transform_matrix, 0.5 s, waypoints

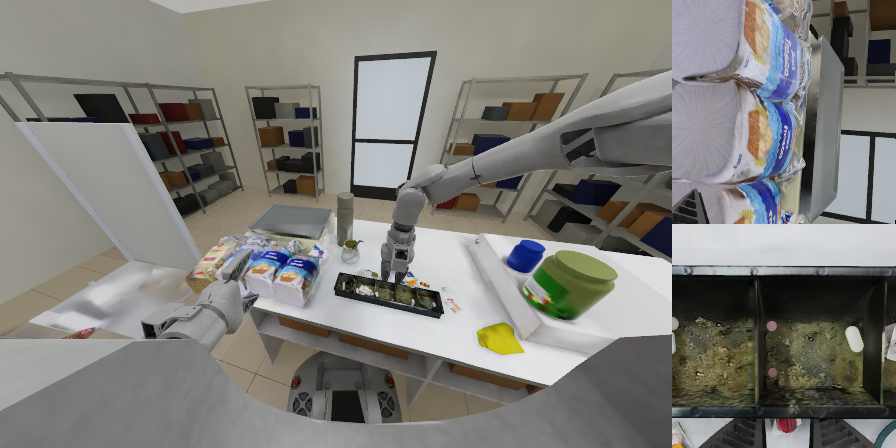R 230 -169 20, 0 1 -100, 26 97 1, 28. L 121 251 187, 93 -1 -36, 36 1 93, 119. Base. Camera -227 25 568, 84 0 -54, 0 -100 -1
right matrix: -0.967 0.256 -0.002 0.230 0.256 0.967 0.009 -0.169 0.005 0.008 -1.000 0.020; gripper: 0.028
left matrix: 0.010 0.358 0.934 0.121 1.000 0.012 -0.015 0.251 -0.017 0.934 -0.358 0.187; gripper: 0.119
base: 0.000 0.000 0.000

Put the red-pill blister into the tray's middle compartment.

right matrix: -0.967 0.256 -0.002 0.230 0.256 0.967 0.009 -0.168 0.005 0.008 -1.000 0.017; gripper: 0.030
left matrix: 0.009 0.358 0.934 0.121 1.000 0.012 -0.015 0.251 -0.017 0.934 -0.358 0.187
base: 0.000 0.000 -0.001
